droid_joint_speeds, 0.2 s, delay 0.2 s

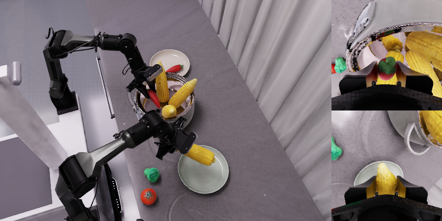R joints 17 99 -94 -3 68 71, 398 -189 151, 36 5 -93, 75 58 32, 39. L joints -22 104 -97 -23 68 41, 368 61 149, 20 -46 -86, 87 49 -6, 31. Camera 216 -600 1073, 17 51 -84, 95 -32 0

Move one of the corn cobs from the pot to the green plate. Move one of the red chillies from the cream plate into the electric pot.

[-0.01, 0.22, 0.16, -0.10, -0.11, 0.09, 1.00, -0.12, 0.20, -0.03, 0.00, -0.21, -0.04, 1.00]
